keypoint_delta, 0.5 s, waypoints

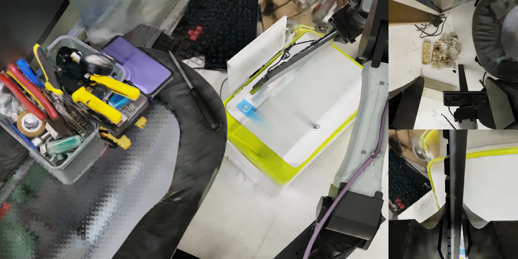R 352 959 683, 9 90 42, 57 30 -77, 18. L -459 513 -72, -30 89 35, 76 0 65, 87. Camera 1215, 0 92 40, 100 0 0

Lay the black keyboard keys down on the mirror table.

R500467497510507484490497512 L500500500
